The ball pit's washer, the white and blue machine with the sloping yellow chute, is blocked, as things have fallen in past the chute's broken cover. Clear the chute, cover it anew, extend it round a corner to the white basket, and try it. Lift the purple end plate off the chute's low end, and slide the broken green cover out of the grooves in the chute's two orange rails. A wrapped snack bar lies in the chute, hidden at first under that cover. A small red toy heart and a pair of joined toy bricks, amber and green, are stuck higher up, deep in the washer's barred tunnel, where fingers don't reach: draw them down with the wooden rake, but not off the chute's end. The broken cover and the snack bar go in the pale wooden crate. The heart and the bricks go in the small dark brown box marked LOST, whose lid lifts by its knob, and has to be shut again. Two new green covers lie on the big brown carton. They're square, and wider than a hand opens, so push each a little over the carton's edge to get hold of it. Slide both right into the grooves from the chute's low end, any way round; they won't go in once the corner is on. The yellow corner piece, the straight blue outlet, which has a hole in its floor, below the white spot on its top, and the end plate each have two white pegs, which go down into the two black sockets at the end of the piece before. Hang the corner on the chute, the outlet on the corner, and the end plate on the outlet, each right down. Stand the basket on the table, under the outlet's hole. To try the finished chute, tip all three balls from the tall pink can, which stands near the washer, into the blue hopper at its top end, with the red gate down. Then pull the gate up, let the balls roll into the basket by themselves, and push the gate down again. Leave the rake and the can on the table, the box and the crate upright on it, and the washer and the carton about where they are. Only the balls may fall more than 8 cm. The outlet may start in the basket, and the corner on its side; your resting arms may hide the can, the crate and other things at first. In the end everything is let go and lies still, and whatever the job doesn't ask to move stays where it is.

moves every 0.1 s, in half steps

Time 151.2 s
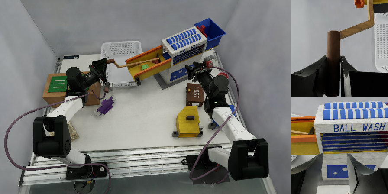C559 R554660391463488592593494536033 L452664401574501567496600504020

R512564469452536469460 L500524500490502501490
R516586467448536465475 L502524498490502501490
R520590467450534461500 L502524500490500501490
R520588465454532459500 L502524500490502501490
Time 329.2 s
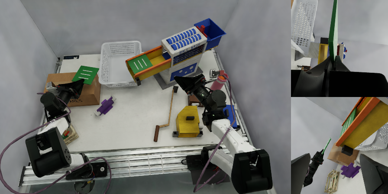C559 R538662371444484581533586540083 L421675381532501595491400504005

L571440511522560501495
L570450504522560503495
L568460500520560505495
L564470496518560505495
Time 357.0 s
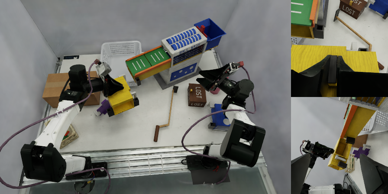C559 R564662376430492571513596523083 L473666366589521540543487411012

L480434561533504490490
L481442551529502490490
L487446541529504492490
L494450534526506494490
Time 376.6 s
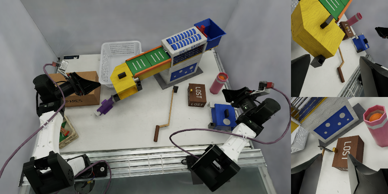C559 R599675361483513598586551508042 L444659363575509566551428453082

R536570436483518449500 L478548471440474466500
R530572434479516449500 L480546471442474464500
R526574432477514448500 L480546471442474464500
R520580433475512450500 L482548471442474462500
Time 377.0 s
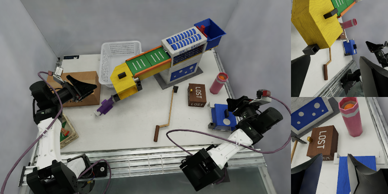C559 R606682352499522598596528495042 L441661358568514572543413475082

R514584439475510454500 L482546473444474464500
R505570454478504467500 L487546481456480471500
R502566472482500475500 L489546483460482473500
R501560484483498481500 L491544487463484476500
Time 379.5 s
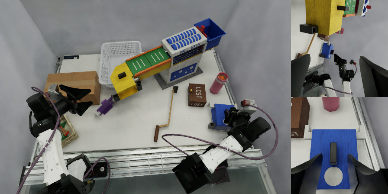C559 R609700345512535593599499487042 L437665350557524578517403518082

R494504504 L496528504492498497500
R494506504 L496526504492498497500
R496506504 L496518504494498498500
R496504502 L496510504
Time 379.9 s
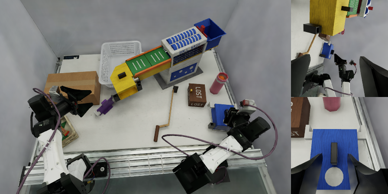C559 R608701345512535593599499488042 L437668350557526578516403521082

L498508504
L498506504
L498506504
L498506504
L498506504
L498506504
L498506504
L498506504
L498506502
L500502502
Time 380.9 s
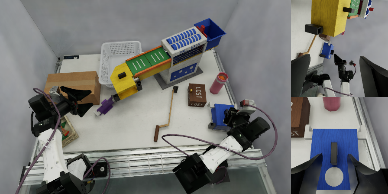C559 R608701345512535593599499488042 L437669350557527578515404522082

hold
hold
hold
R499510510
R501522516
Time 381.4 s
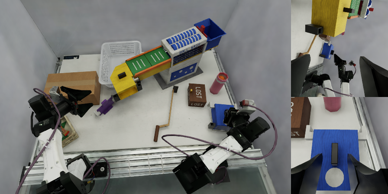C559 R608701346510534593599500489042 L437669350556527578515404522082

R501520516
R509522515
R517514513500508496500
R519514513500508494500
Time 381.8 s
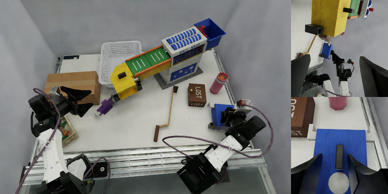C559 R606706348507535593600502492042 L437669350556527578515404522082

R517510511500508494500
R519508509500508494500
R517508509500508494500
R518508507500508496500
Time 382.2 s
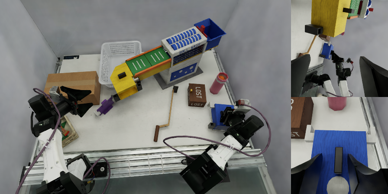C559 R607708350507535594600502492042 L437669350556526578515404522082

R516508507500508496500
R516508507500508496500
R516504507500508494500
R516502503498506496500
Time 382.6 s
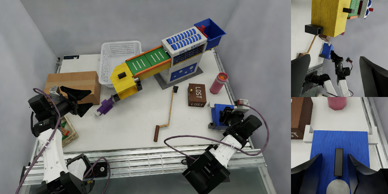C559 R607709351507534594600502491042 L437669350556526578515404522082

R516498501498508496500
R516496499498508496500
R514496501498506494500
R514494499500506494500
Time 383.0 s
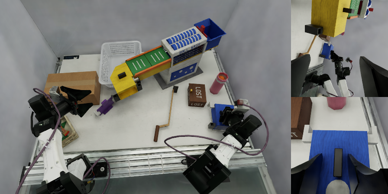C559 R607710351508535593600502491042 L437669350556526578515404522082

R514494499500506494500
R514494499500506496500
R514496499498506496500
R512496499498506496500
R512496501498506496500
R514496499498506496500
R514496499498506496500
R512496499500506496500
R512496499500506496500
R512496499500506496500
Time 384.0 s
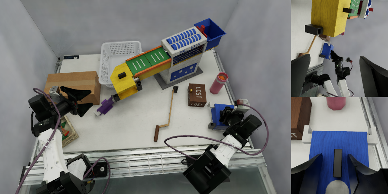C559 R607710351508535594600502491042 L437669350556526578515404522082

R512496499498506496500
R512496499498506496500
R512496499498506496500
R510496499
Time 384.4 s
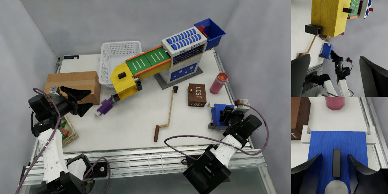C559 R608710351509535593599501490042 L437669350556526578515404522082

R510496499
R508496499
R508496501
R508496501
R508496499
R508496499
R508496499
R508496499
R508496499
R508496499
R508496499
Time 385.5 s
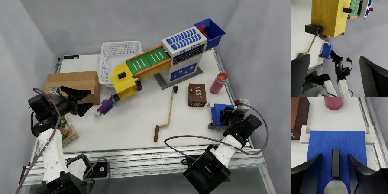C559 R608710351510535593599501489042 L437669350556526578515404522082

R506496500
R504496500
R502496500
R502496500
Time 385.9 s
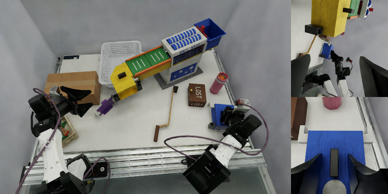C559 R609710351511535593599500488042 L437669350556526578515404522082

R502496502
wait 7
R500496502
R500494502
R500494502
R502494500
R502494500
R502494500
R502494500
R502494500
R500494502
R500496502
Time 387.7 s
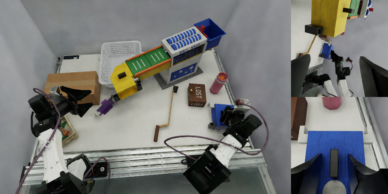C559 R609710351511535593599500488042 L437669350556526578515404522082

hold
hold
R498498500500498500460
R498498500500498500460
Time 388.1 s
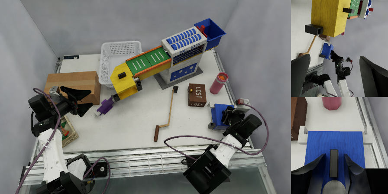C559 R609709351511535593599500488021 L437669350556526578515404522082

R498498500500498500471
R498500500500498500489
R498500500500498500489
R498498500500498500489
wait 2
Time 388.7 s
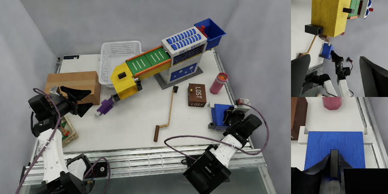C559 R609709351511535593599500488012 L437669350556526578515404522082

hold
hold
R500478498
R504458496502500500490
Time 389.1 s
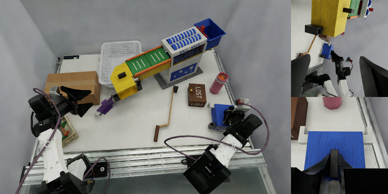C559 R608709351511537592599501488012 L437669350556526578515404522082

R504434494
R506418494
R488400501502496496490
R470392504500492498490
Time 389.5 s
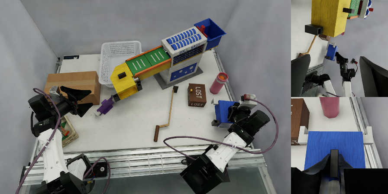C559 R609696351512535593599500488012 L437669350556526578515404522082

R440414504496486498490
R420440501494486500490
R410470496488488501490
R440492492488496503490
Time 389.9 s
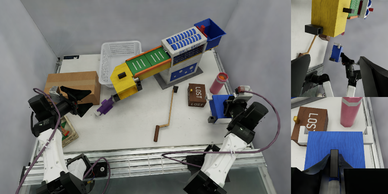C559 R596685352500536593600497501012 L437669350556526578515404522082

R446494493488498503490
R448496493490500503490
R430492494490494501490
R444486496
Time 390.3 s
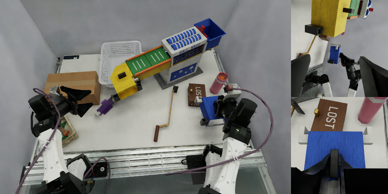C559 R584685351490543590599498511012 L437669350556526578515404522082

R452480499496500500490
R454478501494502502490
R436472504492496501490
R451472507
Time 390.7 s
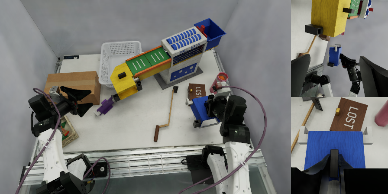C559 R572683350481547586597498522012 L437669350556526578515404522082

R459472511496504502490
R459474515494506502490
R441466518494500500490
R453464519
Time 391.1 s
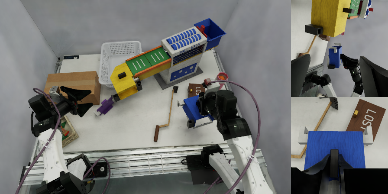C559 R563681350476552582596499529012 L437669350556526578515404522082

R457464521502506500490
R457466521502508500490
R436456522502504500490
R449458521506504502490
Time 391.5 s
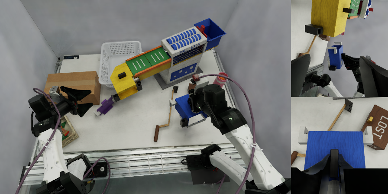C559 R550677351470557577593499538012 L437669350556526578515404522082

R452462523508508503490
R451464521508510501490
R432458524510508501490
R442462522510506503490
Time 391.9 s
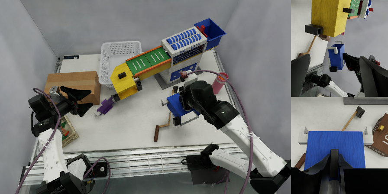C559 R539674352467558574591497542012 L437669350556526578515404522082

R447464521512510505490
R445460519516510505490
R427452519518508505490
R439458518516508507490
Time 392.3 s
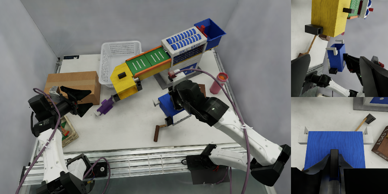C559 R529672351465559573588494546012 L437669350556526578515404522082

R443458520519512509490
R439454520521514511490
R423448519525512512490
R433450518523510513490
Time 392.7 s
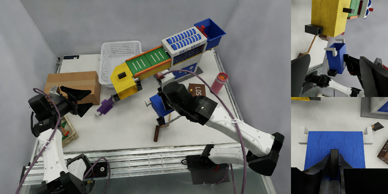C559 R518671350464556574587491549012 L437669350556526578515404522082

R435452518523512517490
R435450514525514518490
R419446511527514520490
R431450512523512519490
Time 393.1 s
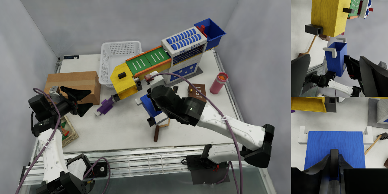C559 R507669349462552577586489550012 L437669350556526578515404522082

R433452512523514521490
R435450512525516524490
R425446507527516524490
R434450506525514524490
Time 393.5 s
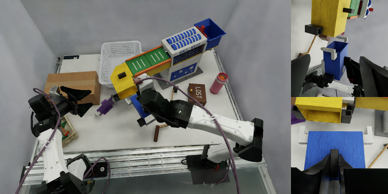C559 R496667347459546579585489551012 L437669350556526578515404522082

R443454512521516523490
R457456519521518523490
R461456522519518523490
R465460520519516523490
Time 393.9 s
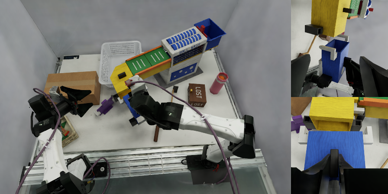C559 R489666348459541582586489549012 L437669350556526578515404522082

R467462514517514521490
R477460513515514521490
R485462519513514519490
R489464523511514517490
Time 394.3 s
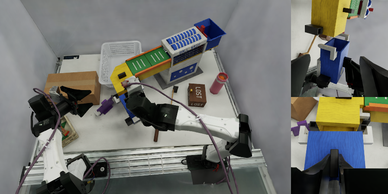C559 R485666348458537583587490548012 L437669350556526578515404522082

R490468527511514517490
R490470529511514515490
R492472528511514515490
R498472526511514515490
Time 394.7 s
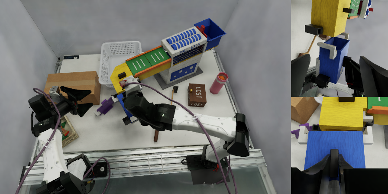C559 R483666349458536583587491548012 L437669350556526578515404522082

R502468524511514515490
R504466524511514513490
R507468522509514513490
R509470523509514511490
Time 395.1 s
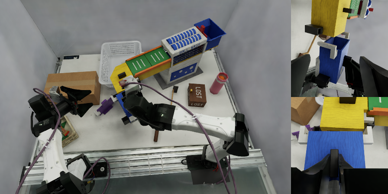C559 R482666349457535583587492548012 L437669350556526578515404522082

R509470523509514511490
R509470523509514511490
R509472521509514511490
R507470520509514511490
R507472518509512511490
R505476516507510508490
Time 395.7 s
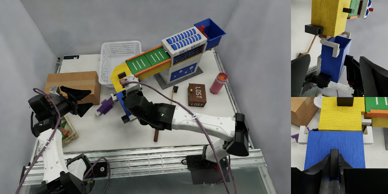C559 R482665350458534584588492547012 L437669350556526578515404522082

R505480514507510508490
R507480514508510506490
R507480514506508506490
R505482514506508506490
R505482512506508506490
R505482512506508506490
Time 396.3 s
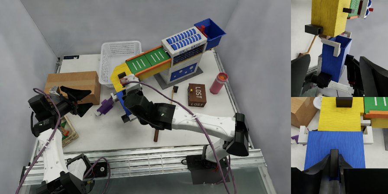C559 R482664350459533585589493546012 L437669350556526578515404522082

R505482510506508506490
R505482510506508506490
R505482510506508506490
R505482510506508506490
R505482510506508506490
R503484510506506506490
R501486508506506506490
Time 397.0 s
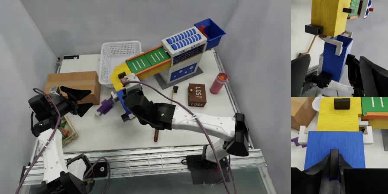C559 R482663351460531586590494544012 L437669350556526578515404522082

R502490506504504504490
R502494504
R502498502
hold
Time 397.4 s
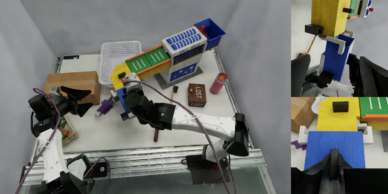C559 R483662352461530587590494543012 L437669350556526578515404522082

hold
R500502506
R499508510500500498490
R499508510
R497512510
R495516510498498496490
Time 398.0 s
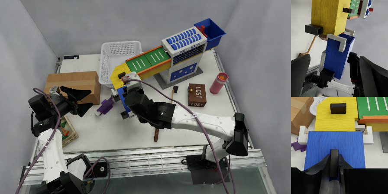C559 R483662353462529588591494542012 L437669350556526578515404522082

R494516506
R494518508498496496490
R492516507498496496490
R492514503498496496490
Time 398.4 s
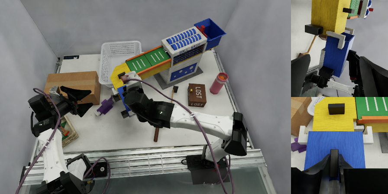C559 R483663355463530588591493541012 L437669350556526578515404522082

R492514501496496496490
R492510497496494498490
R492508497496494498490
R494508498
R494508498
R494508498
R494508498
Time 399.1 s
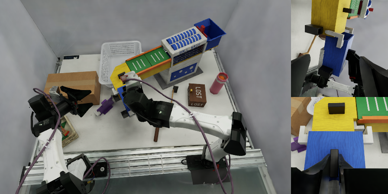C559 R483664355463530588591492541012 L437669350556526578515404522082

R494508498
R494508498
R496506498
R498506496
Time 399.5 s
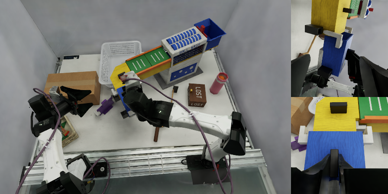C559 R482665355462531587590493542012 L437669350556526578515404522082

R500502496
hold
hold
hold
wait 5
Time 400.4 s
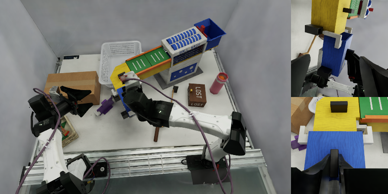C559 R482665355462532587590492543012 L437669350556526578515404522082

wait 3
R498504500
R496510500500500498490
R494514502
R492518501500500496490
R490524503
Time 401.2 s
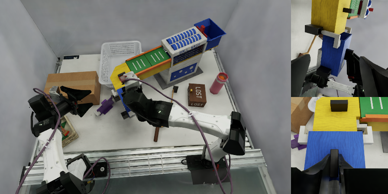C559 R482666355462533586590491543012 L437669350556526578515404522082

R490526503498500494490
R490524501
R492524501498500496490
R492522501498500496490
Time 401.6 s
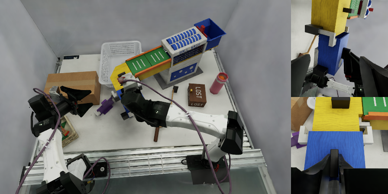C559 R481668355463534586590490543012 L437669350556526578515404522082

R490524503
R492530503
R494534504
R496538504
